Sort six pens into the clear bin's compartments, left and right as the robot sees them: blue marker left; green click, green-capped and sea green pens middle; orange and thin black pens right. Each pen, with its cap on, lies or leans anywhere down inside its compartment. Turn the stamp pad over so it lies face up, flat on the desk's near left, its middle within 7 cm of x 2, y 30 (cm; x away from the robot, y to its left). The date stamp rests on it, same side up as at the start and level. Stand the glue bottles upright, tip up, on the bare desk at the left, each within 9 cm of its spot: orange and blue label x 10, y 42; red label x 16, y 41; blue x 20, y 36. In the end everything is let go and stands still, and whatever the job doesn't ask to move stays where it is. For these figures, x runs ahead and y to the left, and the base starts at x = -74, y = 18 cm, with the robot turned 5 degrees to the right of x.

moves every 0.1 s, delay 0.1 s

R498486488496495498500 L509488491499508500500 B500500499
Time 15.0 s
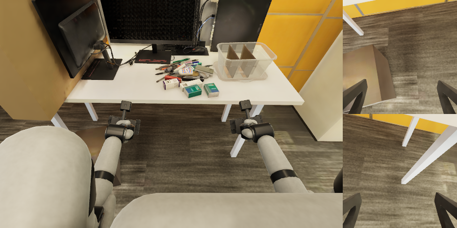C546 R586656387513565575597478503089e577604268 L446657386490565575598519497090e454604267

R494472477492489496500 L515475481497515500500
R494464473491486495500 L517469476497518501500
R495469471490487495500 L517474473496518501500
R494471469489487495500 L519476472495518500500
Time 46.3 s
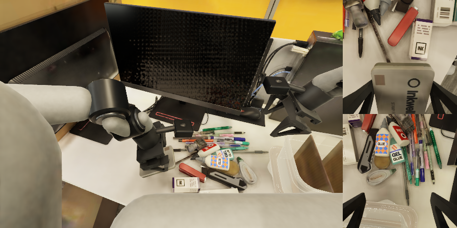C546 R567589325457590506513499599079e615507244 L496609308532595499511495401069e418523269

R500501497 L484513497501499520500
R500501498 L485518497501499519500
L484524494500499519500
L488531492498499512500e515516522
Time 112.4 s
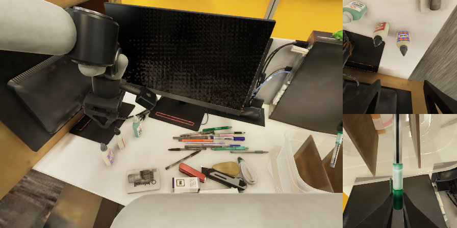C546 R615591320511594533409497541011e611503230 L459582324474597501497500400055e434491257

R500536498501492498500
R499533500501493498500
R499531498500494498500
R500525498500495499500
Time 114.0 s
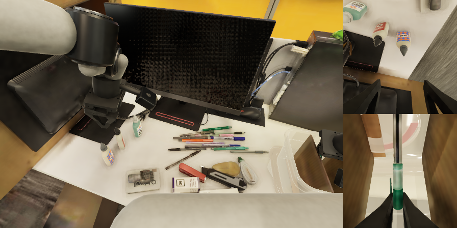C546 R615615320511592537404500528011e615509240 L459582324474597501497500400055e434491257

R500503498
R500503498
R500503498
R500503499
R500502499
hold
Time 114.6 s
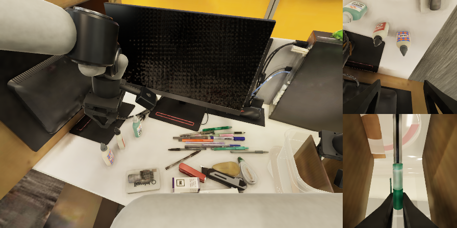C546 R615616320511592537404500527011e615509241 L459582324474597501497500400055e434491257

hold
hold
R500501500500500500514
R501501500500500500508
R500500500
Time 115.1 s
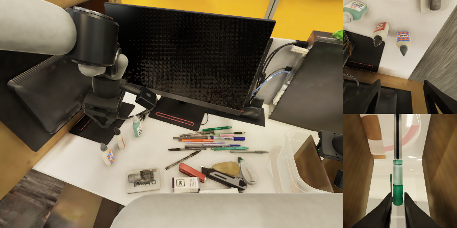C546 R615616320511592537404500527018e615509241 L459582324474597501497500400055e434491257

hold
hold
hold
R500477500499504502500
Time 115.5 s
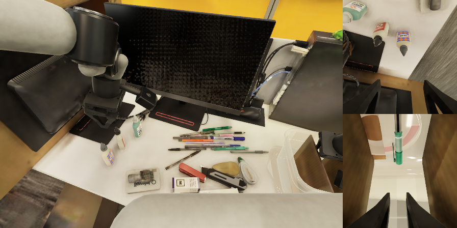C546 R615616319511592537404500527020e615509240 L459582324474597501497500400055e434491257

R500454500497508504500
R500440505498511505500
R498442506498512505500
R489463503495514507500
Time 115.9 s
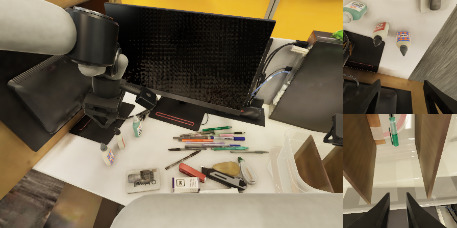C546 R615600320509594532408496539020e613505235 L459582324474597501497500400055e434491257

R484477506495515508500
R480489507495515509500
R480493509495515508500
R481495511495516508500
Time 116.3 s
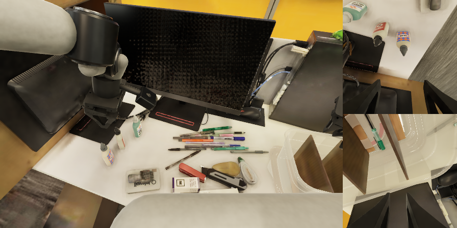C546 R608592321503597522420489559020e612504234 L459582324474597501497500400055e434491257

R480496511495515508500
R480498511495515508500
R479499511495516508500
R477501511495516508500
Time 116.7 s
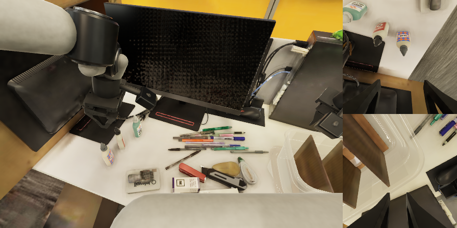C546 R600591326496599515437485577020e614505239 L459582324474597501497500400055e434491257

R475503511495515509500
R471507511495514509500
R471511511494514509500
R469516512494513509500
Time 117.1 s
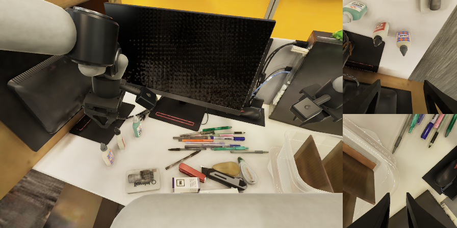C546 R591593331487599511459484590020e614507244 L459582324474597501497500400055e434491257

R470519513495513508500
R476515511497509506500
R478518511498507505500
R479522514498508505500
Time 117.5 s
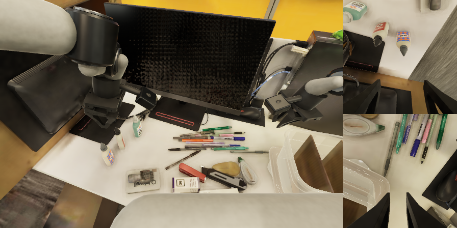C546 R581600335480598508476487596019e615512253 L459582324474597501497500400055e434491257

R476526514497508505500
R483516509498504504500
R484517509498505504500
R483522513498508505500
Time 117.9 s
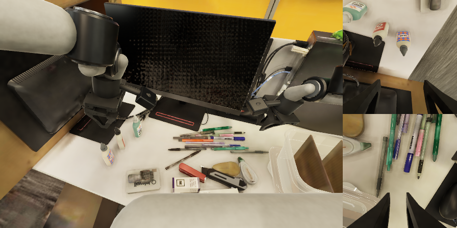C546 R573609339475597506485490598019e615518262 L459582324474597501497500400055e434491257

R479527512498508505500e500527521
R483519507498504504500e501521514
R491517502498504503500
R495518502498505503500
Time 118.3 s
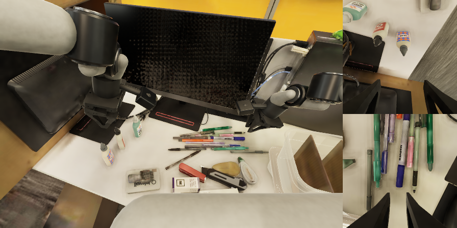C546 R568617343471595507495491599019e615525268 L459582324474597501497500400055e434491257

R498518502498505503500
R498514502499504503500
R498509503500503502500
R498508503499503502500
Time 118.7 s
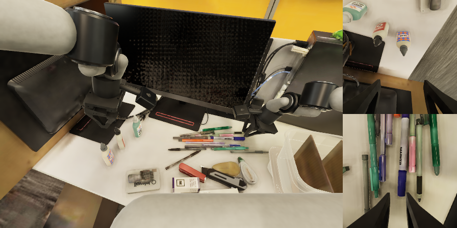C546 R567624343468595506500494600019e615529271 L459582324474597501497500400055e434491257

R498507503499503502500
R498507503500503502500
R498506502
R499507502499502501500
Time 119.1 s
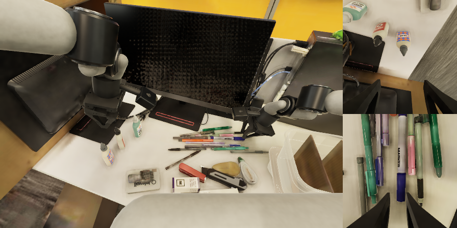C546 R567627344467594506503494600019e615532272 L459582324474597501497500400055e434491257

R499504503
R499501502
R499498501
R500498502
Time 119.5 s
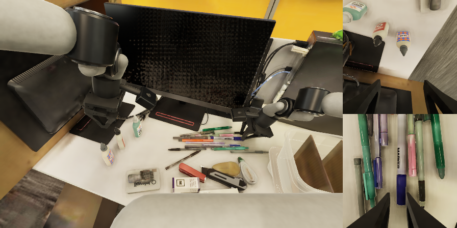C546 R567629344467594506504495600019e614533272 L459582324474597501497500400055e434491257

R500498502
R500498502
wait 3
R500505501501501500500
R500509502
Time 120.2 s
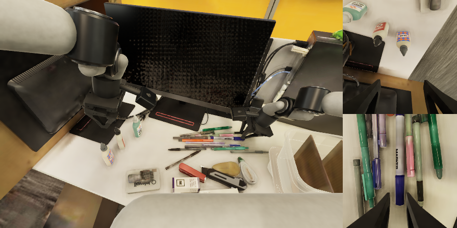C546 R566628344466594507505495600019e614533273 L459582324474597501497500400055e434491257

R500511501501501500500
R500509501
R499504501
R499505502
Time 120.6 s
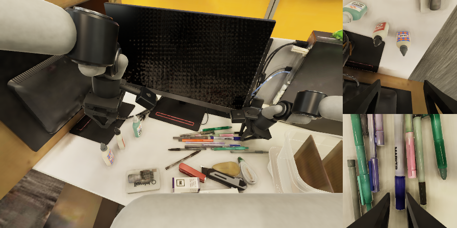C546 R567632344466594507507495600019e614535273 L459582324474597501497500400055e434491257

R499506502
R499508501502499501500
R499505501
R498502501
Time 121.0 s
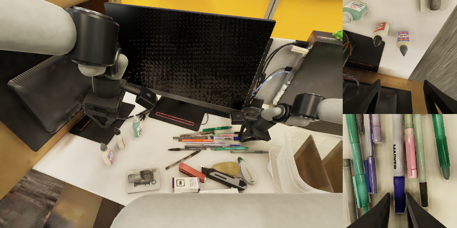C546 R567634344466594508508494600019e614536273 L459582324474597501497500400055e434491257

R499500502
R499500502
R499500502
hold
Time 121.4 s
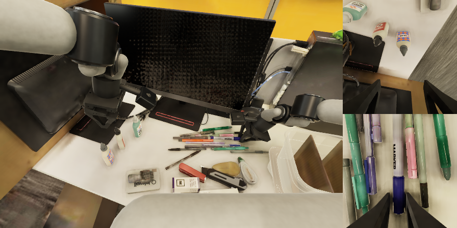C546 R567634345465593508507494600019e614537273 L459582324474597501497500400055e434491257

hold
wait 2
R500500500500500500495
R499500500500500500495
R500500500500500500493
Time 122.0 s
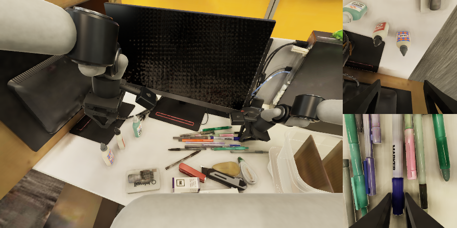C546 R567634345465593509507493600016e614537274 L459582324474597501497500400055e434491257

R500500500500500500494
R500500500500500500494
R500500500500500499495
R500500500500500500495
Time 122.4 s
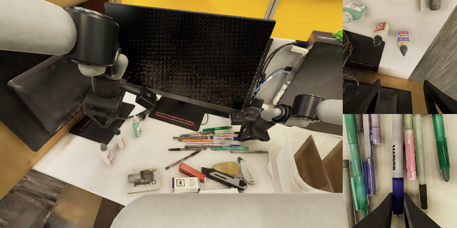C546 R567634345465593509506493600014e614536273 L459582324474597501497500400055e434491257

R500489499500500500506
R500477498
R500470498
R502469498
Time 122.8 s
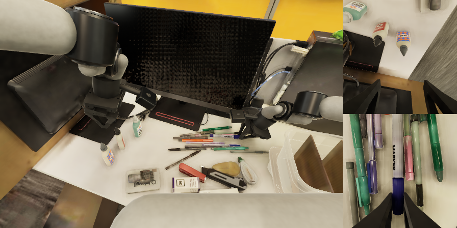C546 R566629345465593510505492599014e615534272 L459582324474597501497500400055e434491257

R503483497
R502494497
R501500496
R500501496
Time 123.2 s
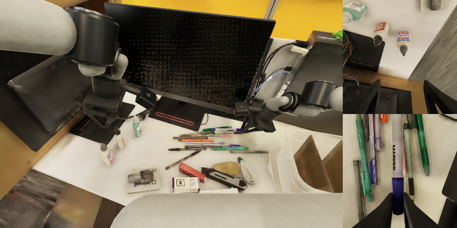C546 R566623346466593511505490599014e615530271 L459582324474597501497500400055e434491257

R500501496
R500501495
R500501497
hold
hold
